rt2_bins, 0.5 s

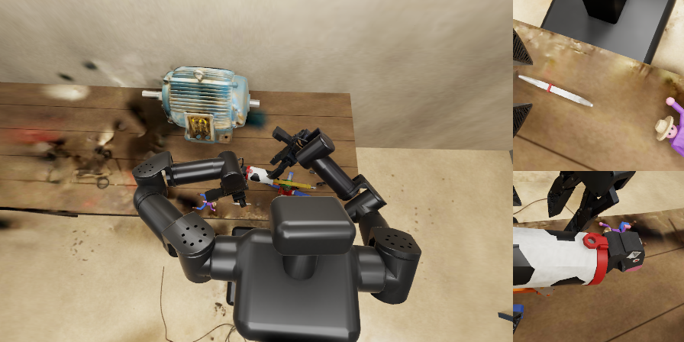R 344 54 204, -34 57 -74, 86 -14 -50, 91. L 219 172 102, -10 -10 -99, 92 37 -13, 36. Camera 50 92 1179, 29 2 -96, 8 -100 0

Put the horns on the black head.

0 128 128 128 128 128 128 30 124 117 112 134 106 66 171
